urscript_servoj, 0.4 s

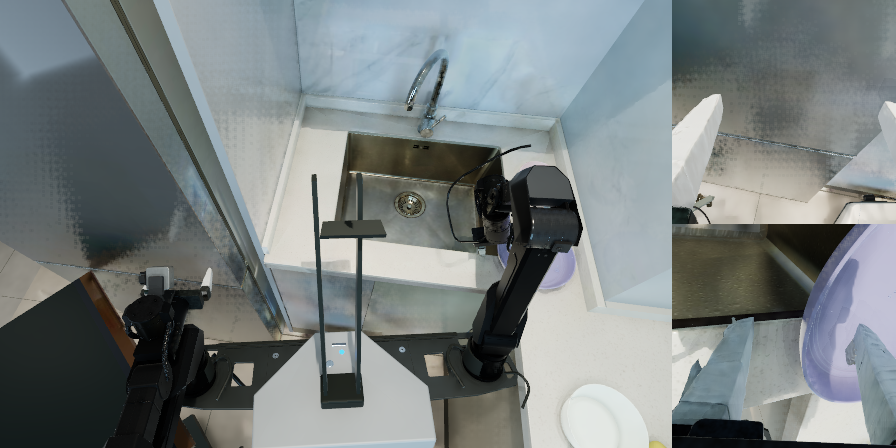R joints -10 86 -42 23 -17 -5, 223 -431 25, -3 -37 -93, -8 -93 37, 64. L joints 3 1 -1 -1 -2 1, 145 335 140, 93 3 -36, 1 -100 -5, 101. Camera -176 23 904, 49 -3 -87, -5 -100 1
servoj([-0.1690, 1.4942, -0.7398, 0.3991, -0.3054, -0.0803]) # right
rq_move(94) # right
servoj([0.0597, 0.0215, -0.0112, -0.0241, -0.0311, 0.0216]) # left
rq_move(0) # left

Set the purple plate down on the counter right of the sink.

servoj([-0.0534, 1.3830, -1.0032, 0.8192, -0.3518, 0.0372]) # right
rq_move(0) # right
